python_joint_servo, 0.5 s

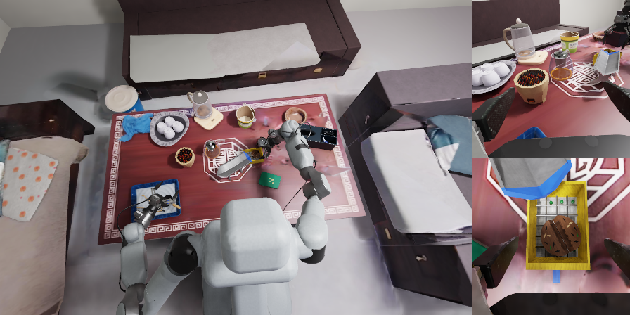R joints -17 66 -5 51 -18 -1 -83, 560 -135 80, -4 50 -87, 100 8 0, 100. L joints 112 -53 -60 -100 -41 -14 48, 338 372 218, 82 -51 -26, -53 -85 0, 100. Camera 0 40 1411, 37 -2 -93, -7 -100 0
right.servo_j([-0.294, 1.152, -0.093, 0.884, -0.321, -0.022, -1.453])
right.gripper.move(0.100)
left.servo_j([1.953, -0.918, -1.052, -1.753, -0.713, -0.239, 0.838])
left.gripper.move(0.100)

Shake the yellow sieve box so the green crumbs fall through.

right.servo_j([-0.290, 1.193, -0.213, 0.791, -0.265, 0.008, -1.336])
